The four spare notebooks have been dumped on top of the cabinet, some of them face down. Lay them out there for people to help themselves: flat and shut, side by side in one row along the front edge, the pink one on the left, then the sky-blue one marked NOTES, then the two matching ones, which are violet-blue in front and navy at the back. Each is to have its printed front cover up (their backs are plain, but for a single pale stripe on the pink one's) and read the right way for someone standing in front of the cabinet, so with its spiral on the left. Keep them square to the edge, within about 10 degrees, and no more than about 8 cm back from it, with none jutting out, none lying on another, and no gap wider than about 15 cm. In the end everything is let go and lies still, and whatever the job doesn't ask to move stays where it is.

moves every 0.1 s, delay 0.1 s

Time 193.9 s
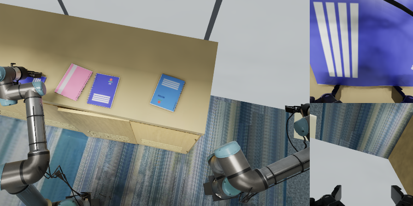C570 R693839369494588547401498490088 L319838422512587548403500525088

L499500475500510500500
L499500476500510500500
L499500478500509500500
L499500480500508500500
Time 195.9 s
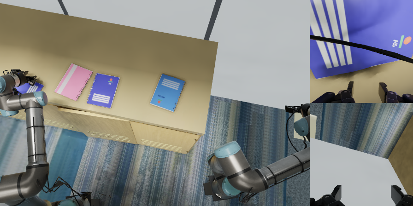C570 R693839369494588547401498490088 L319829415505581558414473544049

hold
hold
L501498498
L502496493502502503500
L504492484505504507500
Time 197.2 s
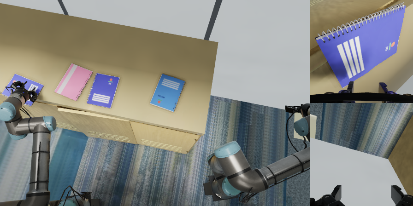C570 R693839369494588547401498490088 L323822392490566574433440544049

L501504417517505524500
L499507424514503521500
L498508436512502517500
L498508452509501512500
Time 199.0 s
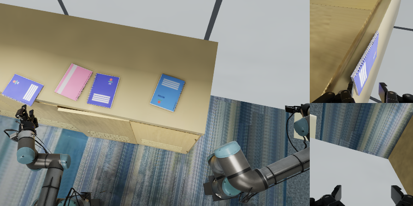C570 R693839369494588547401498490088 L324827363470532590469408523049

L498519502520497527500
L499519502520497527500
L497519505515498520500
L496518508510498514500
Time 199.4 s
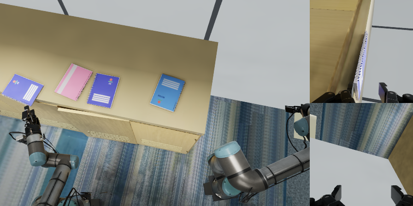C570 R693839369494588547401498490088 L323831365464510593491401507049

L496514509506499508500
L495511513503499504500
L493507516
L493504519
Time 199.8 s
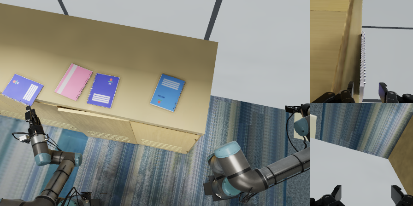C570 R693839369494588547401498490088 L322835367462501593500400501049

L492503521
L492502522
L492502522500500500485
L492501521500500500485
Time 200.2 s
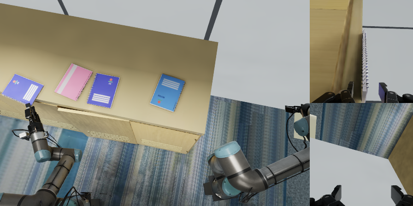C570 R693839369494588547401498490088 L320836371462500593500400500049

L493500516500500500460
L495500511500500500460
L497500507500500500465
L498500504500500500467
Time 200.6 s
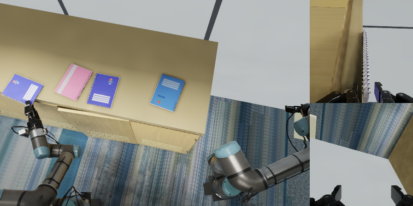C570 R693839369494588547401498490088 L319836375462500593500400500026

L499500503500500500482
L500500502500500500490
L500500501500500500490
L500500501500500500490
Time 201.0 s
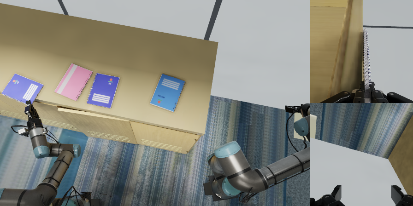C570 R693839369494588547401498490088 L318836376462500593500400500010

L500494501
L500488500
L500482500
L500477499
L500475499
L500474499
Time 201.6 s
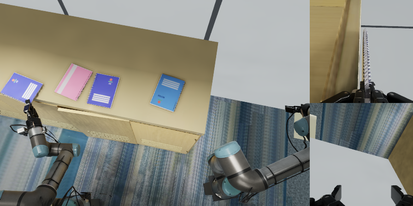C570 R693839369494588547401498490088 L318833377462500593500400501010

L500474499
L501473499
L501473499
L501473499
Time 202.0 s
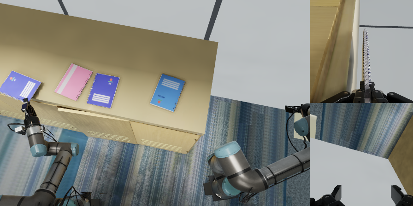C570 R693839369494588547401498490088 L318827377462500593500400501010

L501474499
L501480499
L501486499
L501491499
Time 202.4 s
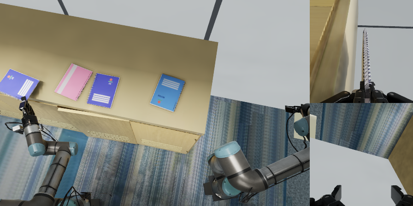C570 R693839369494588547401498490088 L318822377462500593500400501010

L501495499
L500497500
hold
hold
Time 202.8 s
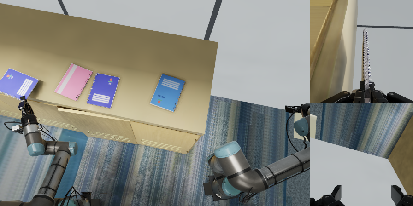C570 R693839369494588547401498490088 L318820376462500593500400500010

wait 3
L507501503500502500490
L526501513499508499490
L556501526498516499490
L594500538496527498490
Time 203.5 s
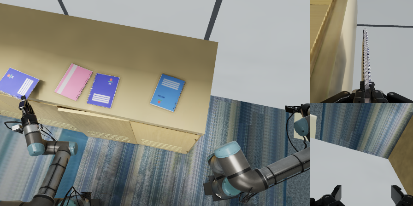C570 R693839369494588547401498490088 L320820378464500593500400500010

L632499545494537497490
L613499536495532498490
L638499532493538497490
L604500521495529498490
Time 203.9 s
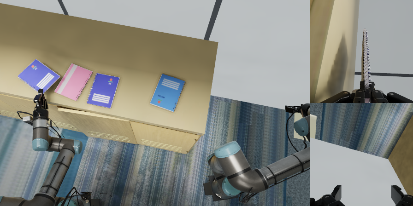C570 R693839369494588547401498490088 L345819388489504599499400504010

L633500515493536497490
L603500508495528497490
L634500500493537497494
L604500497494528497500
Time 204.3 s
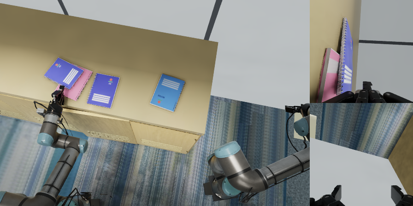C570 R693839369494588547401498490088 L373819393516509598498400509000

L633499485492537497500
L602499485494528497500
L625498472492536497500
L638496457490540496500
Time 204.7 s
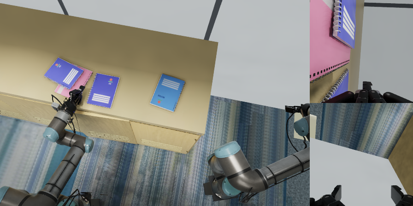C570 R693839369494588547401498490088 L402819391542513590499401515000

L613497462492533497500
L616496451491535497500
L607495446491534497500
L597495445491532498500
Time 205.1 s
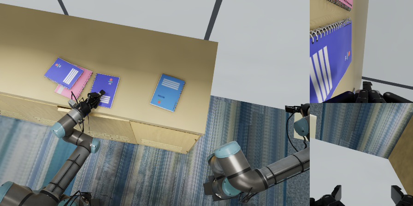C570 R693839369494588547401498490088 L431818383567517572502402522000

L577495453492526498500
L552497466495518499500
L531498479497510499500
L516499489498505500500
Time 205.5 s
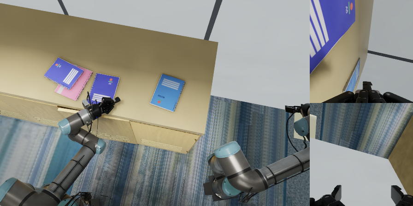C570 R693839369494588547401498490088 L451817372582520554505404527000

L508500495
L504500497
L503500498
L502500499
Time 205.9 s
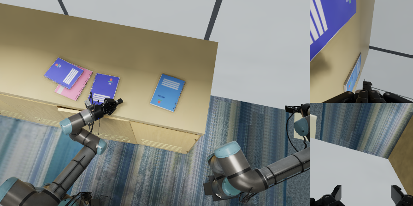C570 R693839369494588547401498490088 L454817370583520552506404528000

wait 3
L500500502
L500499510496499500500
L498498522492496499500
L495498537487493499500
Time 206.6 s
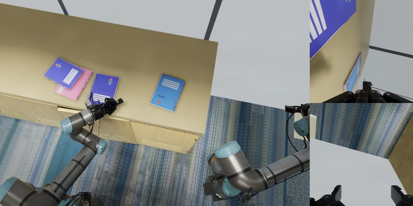C570 R693839369494588547401498490088 L454816371583521551506404529000

L491498552482490499500
L487498566477487499500
L481498578472484498500
L474499587468481497500
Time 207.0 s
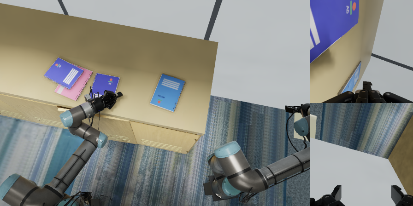C570 R693839369494588547401498490088 L452816382580527554502409542000

L465500594465478497500
L456502597462475496500
L447504597461472495500
L438507594459469494500
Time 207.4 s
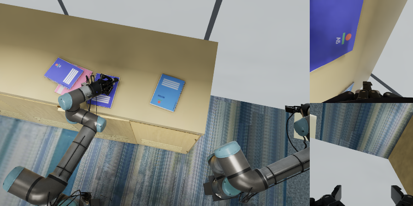C570 R693839369494588547401498490088 L445815404571541558490425565000

L430509589459467494500
L422511582459466494500
L416513573459465493500
L411515562460464493500
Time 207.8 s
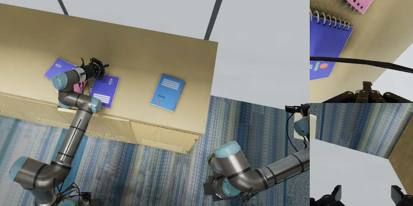C570 R693839369494588547401498490088 L429817425558557558467451581000

L408517551462464493500
L408518541464464494500
L410518530467465494500
L414518521469467495500
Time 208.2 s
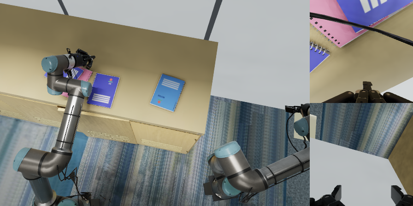C570 R693839369494588547401498490088 L407820439546572552441481578000

L421518513472470495500
L429517506476473496500
L439515502480477497500
L451513499484481498500
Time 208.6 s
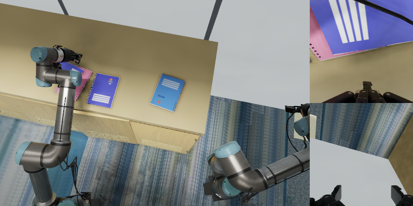C570 R693839369494588547401498490088 L388824443536582545422501563000

L464510498488486499500
L477507499492491499500
L486505499495495499500
L493503500498498500500
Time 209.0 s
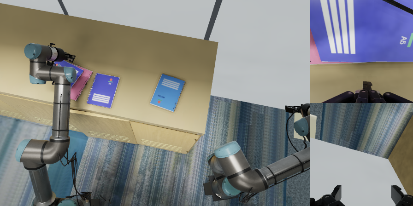C570 R693839369494588547401498490088 L378826442532586540415508551000

L496502500
L498502500
L498502500
L499502500
hold
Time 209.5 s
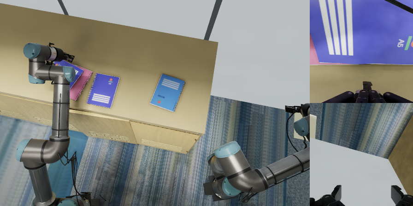C570 R693839369494588547401498490088 L377827442532586539414509550000

hold
hold
hold
hold
L499499500500500500540
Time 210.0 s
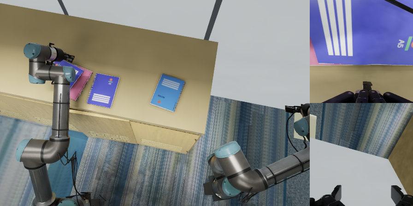C570 R693839369494588547401498490088 L377827442532586539414509550000

L499499500500500500540
L499499500500500500540
L499500500500500500540
L499500500500500500540
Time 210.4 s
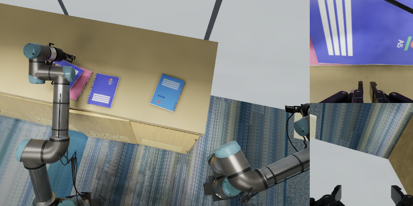C570 R693839369494588547401498490088 L377827442532586539414509550024

L500501500500500500540
L500501500500500500540
L500501500500500500540
L500500500500500500533
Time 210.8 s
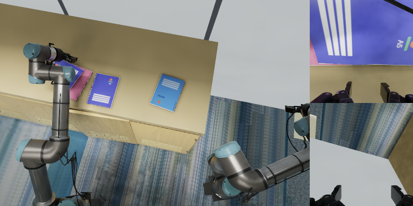C570 R693839369494588547401498490088 L377827442532586539414509550062

L500500500500500500518
L500500500500500500508
L500500500500500500507
hold
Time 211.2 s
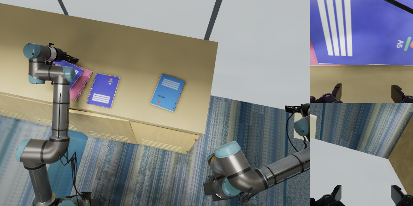C570 R693839369494588547401498490088 L377827442532586539414509550088

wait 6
L499506500
L498512500500499500500
L497517499
L496521499
L495523498500498500500
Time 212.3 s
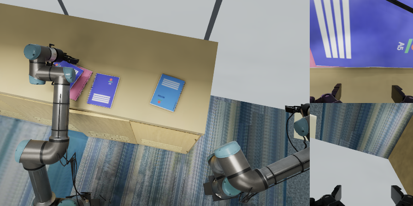C570 R693839369494588547401498490088 L376829442532586539414509550088

L495524498
L495520498
L494514493
L492509489
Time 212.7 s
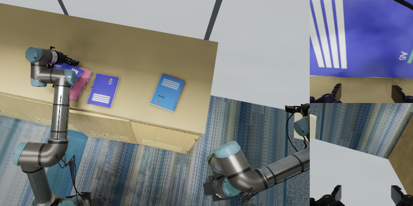C570 R693839369494588547401498490088 L375835441531586540413509549088

L491505484500501500500
L491502483
L491501482
L490501481500502500500
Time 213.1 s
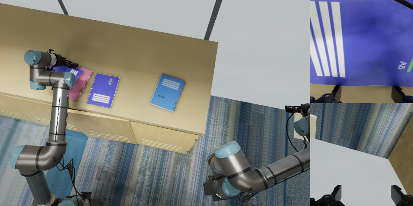C570 R693839369494588547401498490088 L373836438531586540413509549088

L490501480
L490501480500503500500
L489500479
L489500479500503500500
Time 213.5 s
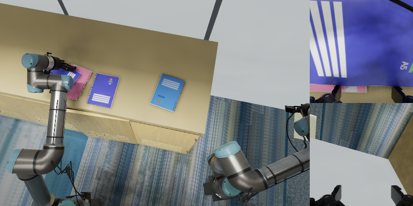C570 R693839369494588547401498490088 L371836434532586539414508551088

L489500479500503500500
L489500479500503500500
L489501479500503500500
L489501479
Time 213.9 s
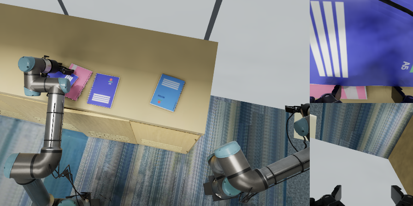C570 R693839369494588547401498490088 L368836428533586539415508553088

L489501479500503501500
L489501479
L489500480500503501500
L488500480500503500500
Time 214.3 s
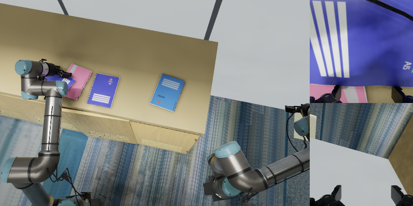C570 R693839369494588547401498490088 L366836423533586538417508555088

L488500480500503500500
L488501480500503500500
L488501479
L488501479500503500500
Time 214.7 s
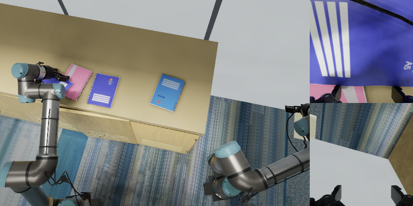C570 R693839369494588547401498490088 L363836418534586537418508557088

L488501480
L488500480500503500500
L490500485
L491500486
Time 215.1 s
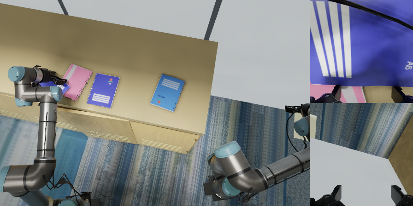C570 R693839369494588547401498490088 L360836414534586537419507558088

L491501486500502500500
L492501487
L494501490
L496501494
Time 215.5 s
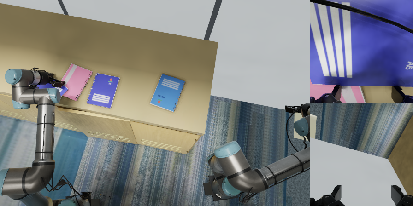C570 R693839369494588547401498490088 L358836410535586536420507560088

L499495498500501500490
L501489501500501500490
L502484502505502506476
L502479504510504512476
